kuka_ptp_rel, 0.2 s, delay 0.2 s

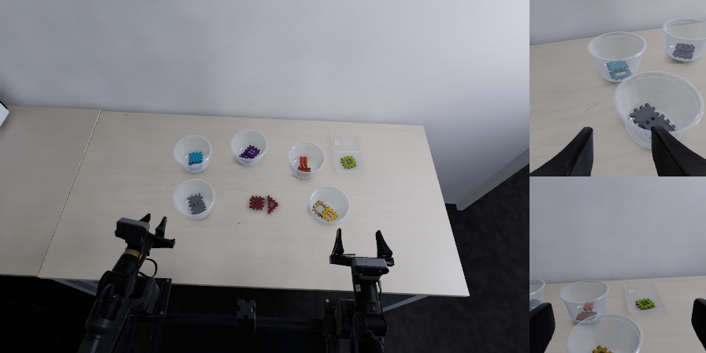R joints 3 0 -1 6 8 -3, 183 -288 244, 100 7 0, 7 -100 -3, 100. L joints -5 14 -5 2 21 0, 187 288 182, 92 -7 -39, -9 -99 -4, 42. Camera -129 -45 1052, 50 3 -87, 10 -99 2

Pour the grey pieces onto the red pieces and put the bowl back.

L: PTP_REL {A1 -14.32, A2 8.27, A3 -4.34, A4 23.35, A5 6.16, A6 -29.24}
L: GRIP(36.6)
